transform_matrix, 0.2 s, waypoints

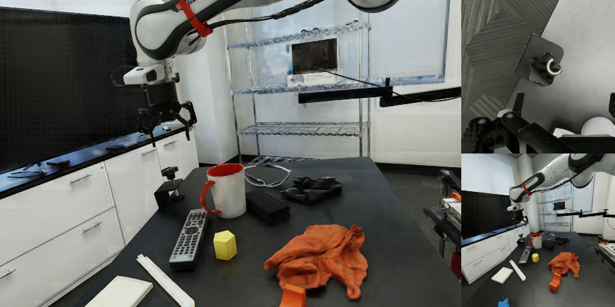R 710 -338 165, 4 -6 -100, -91 -42 -1, 87. Camera 409 415 349, 18 -94 -28, -98 -15 -14
matrix: 0.415 -0.909 0.040 0.710 -0.907 -0.417 -0.061 -0.338 0.073 -0.011 -0.997 0.165; gripper: 0.087

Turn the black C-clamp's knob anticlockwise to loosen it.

matrix: 0.416 -0.909 0.040 0.711 -0.907 -0.418 -0.061 -0.338 0.072 -0.011 -0.997 0.165; gripper: 0.088
